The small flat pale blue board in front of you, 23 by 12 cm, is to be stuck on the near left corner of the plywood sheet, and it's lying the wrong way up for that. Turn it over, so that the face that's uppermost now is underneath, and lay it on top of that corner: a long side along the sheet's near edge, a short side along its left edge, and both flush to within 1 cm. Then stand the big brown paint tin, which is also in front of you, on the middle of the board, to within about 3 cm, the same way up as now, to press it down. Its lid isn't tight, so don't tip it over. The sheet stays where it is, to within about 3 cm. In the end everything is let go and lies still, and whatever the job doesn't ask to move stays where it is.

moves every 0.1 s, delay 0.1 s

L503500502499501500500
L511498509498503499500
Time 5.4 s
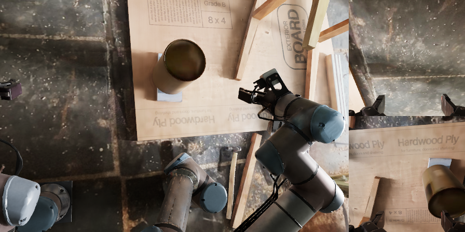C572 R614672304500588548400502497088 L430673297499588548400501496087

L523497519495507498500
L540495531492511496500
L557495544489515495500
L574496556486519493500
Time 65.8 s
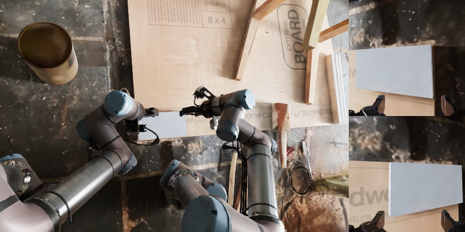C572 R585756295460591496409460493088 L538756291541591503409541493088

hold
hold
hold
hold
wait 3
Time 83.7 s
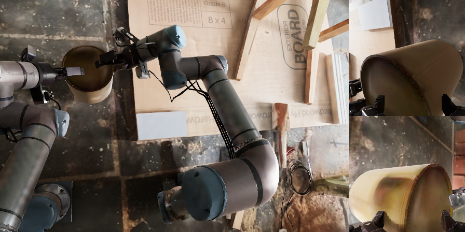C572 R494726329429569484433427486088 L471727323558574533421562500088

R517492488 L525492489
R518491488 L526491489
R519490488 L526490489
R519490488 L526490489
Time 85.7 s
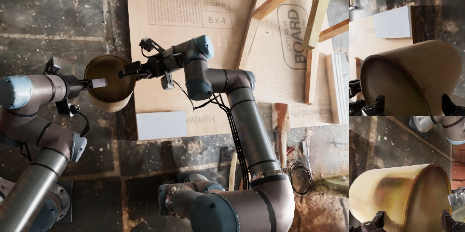C572 R513717319429568484433427486088 L490718313558574533421562500088

R498497499 L505496499
R498497499 L505496500
R497497499 L505496500
R497497499 L504496500
R497497499 L504496500
R497497499 L504496500
R497497499 L504496500
R497497499 L504496500
R497497499 L504496500
R503497496 L510496497
R508497493 L515496494
R513497490 L520496491
R517497489 L524496489
R519498488 L526496489
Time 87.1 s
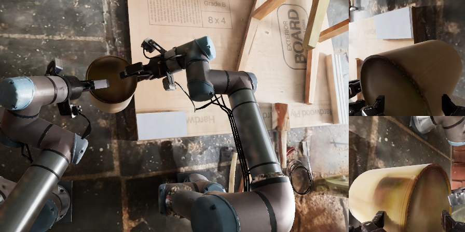C572 R515717318429568484433427486088 L492718312558574533421562500088

R520498488 L526496488
R520498488 L526496488
R520498487 L526496488
R520498487 L526496488
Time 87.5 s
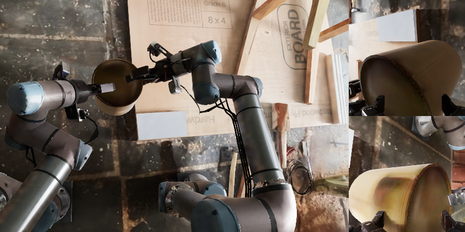C572 R520717316429568484433427486088 L497718309558574533421562500088

R520498487 L526496488
R520498487 L526496488
R520498487 L526496488
R520498487 L526496488
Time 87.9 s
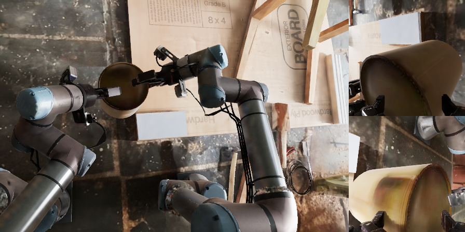C572 R526717313429568484433427486088 L503718307558574533421562500088

R519498487 L526496488
R519498487 L526496488
R519498487 L526496487
R520498487 L526496487
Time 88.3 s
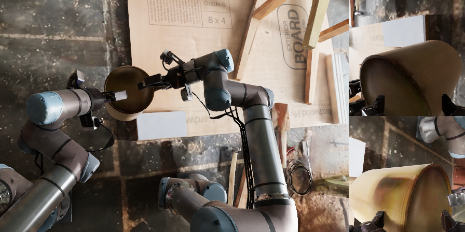C572 R531717310429568484433427486088 L508718304558574533421562500088

R520498487 L526496487
R520498488 L526496488
R520499488 L526496488501500498500
R520499488 L526496488
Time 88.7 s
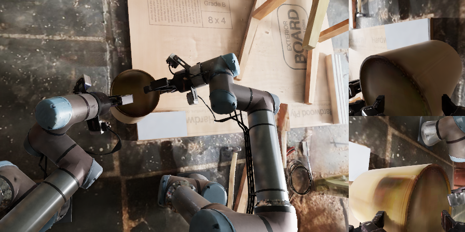C572 R536717307429568484433427486088 L513718301558574533421562500088

R520499487 L526496488
R520499487 L526496488
R520499487 L526496488
R520499487 L526496487
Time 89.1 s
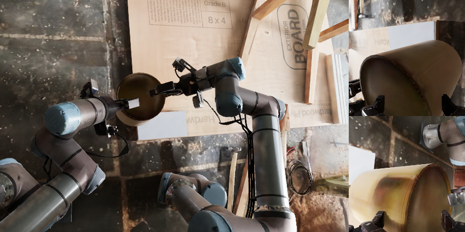C572 R541717304429568484433427485088 L518718298559574533422562500088

R520499487 L526496487
R520499487 L526496487
R520499487 L526496488
R520499487 L526496488
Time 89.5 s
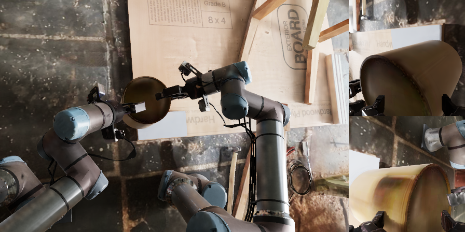C572 R547717302429568484433427485088 L523718295559574534422562500088

R520499487 L526496488
R520499487 L526496488
R520499487 L526496487
R520499487 L526496487
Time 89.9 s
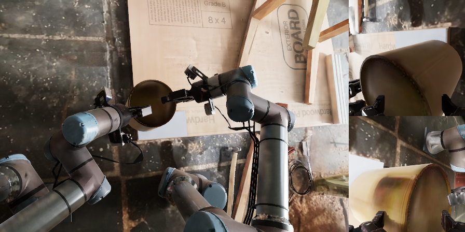C572 R552717299429568484433427485088 L529718293559574534422562500088

R520499487 L526496488
R519499487 L525495488
R519499487 L525495488
R519499487 L525495488
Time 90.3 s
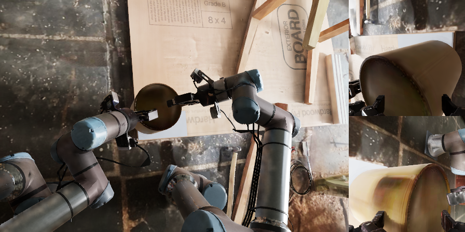C572 R557717296429568484433427485088 L534718290559574534422562500088

R520499486 L525495488
R520499486 L526495488
R520499486 L526495488
R520499486 L526495488
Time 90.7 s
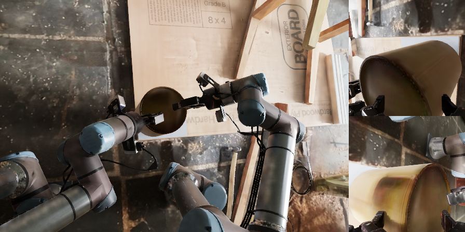C572 R562717293429568485433427485088 L539718287559574534422562500088

R520499487 L525496488
R519501487 L525497488
R519503487 L525499488
R519504487 L525500488
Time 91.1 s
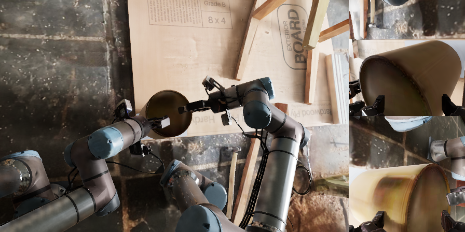C572 R567717290429568485433427485088 L544718284559574534422562500088

R515504489 L521500490
R513507490 L519503491
R512510491 L518505492
R509510492 L515506494
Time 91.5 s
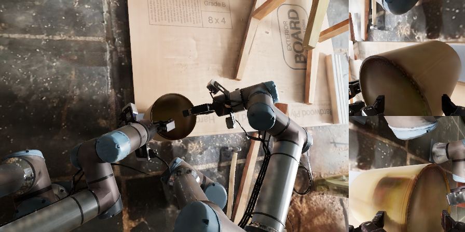C572 R572718288429568485433427485088 L549719282559574534422562500088

R506510494 L512506495
R503509495 L509505497
R501508496 L507504498
R499506497 L505503498
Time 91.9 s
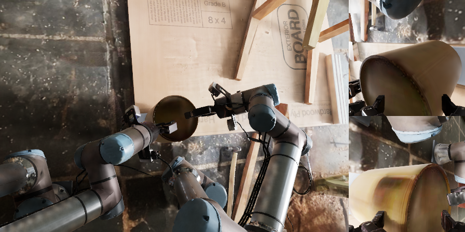C572 R574720287429568485433427485088 L551722281559574534422562500088

R499504498 L504502499
R499503498 L503502499499500499500
R499502498 L502501499
R499501499 L501502499
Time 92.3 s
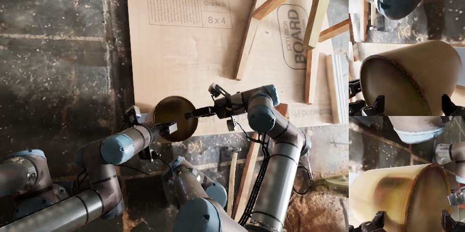C572 R575721287429569485433427485088 L552723281559573534422562500088

L500502499
R501500500 L498502498
R504500500 L495502497500500501500
R509498501 L490500497
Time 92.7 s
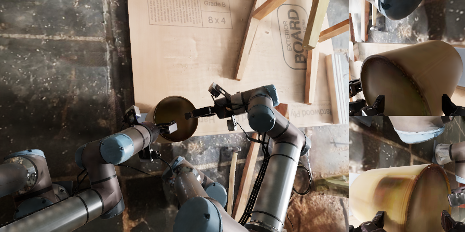C572 R575722287428568485433427485088 L551723280559573533422563500088

R514496503 L486497496
R516491503 L485492497
R515486503 L485487496
R514482503 L486483497
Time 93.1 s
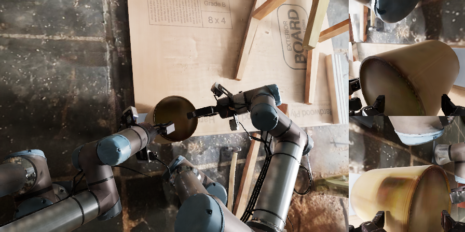C572 R577721287428568484434426486088 L549722280559574534422562500088

R513481503 L487482497
R511479502 L489480498
R509478502 L492477499
R508477501 L493476499
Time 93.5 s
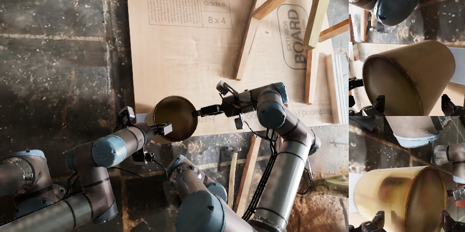C572 R580716288428568484434426486088 L546718279558574534422562500088

R507477501 L494475499
R507476501 L495475499
R506476501 L495475499
R505480501 L496480499
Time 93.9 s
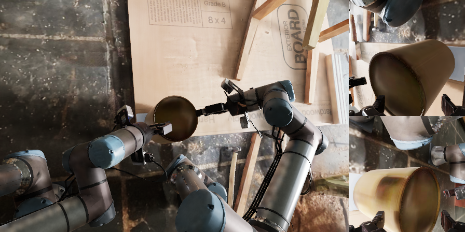C572 R582711288428568484434426486088 L544713279558574534422562500088

R504486500 L497485499
R503492500 L498491500
R502496500 L499495500
R501498500 L500497500
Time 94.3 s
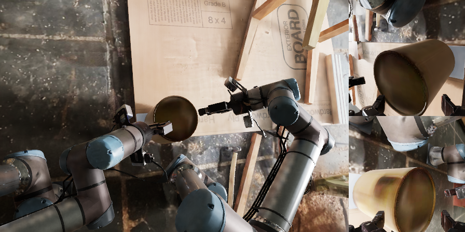C572 R583707288428568484434426486088 L543709278558574534422562500088

L500498500
hold
hold
hold
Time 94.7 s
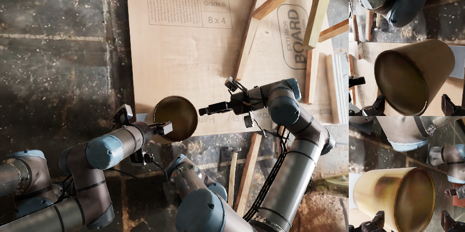C572 R583707288428568484434426485088 L543708278558574534422562500088

hold
hold
hold
hold
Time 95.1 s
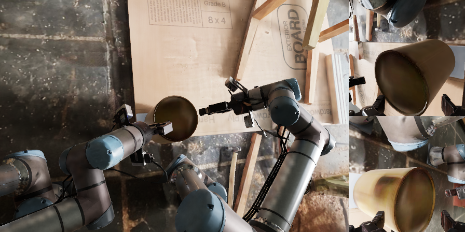C572 R583707288428568484434427485088 L543708278559574534422562500088

hold
hold
hold
hold
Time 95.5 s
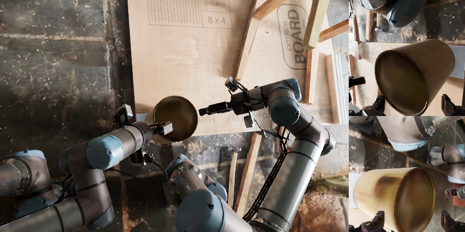C572 R583707288428568485434427485088 L543708278559574534422562500088

done
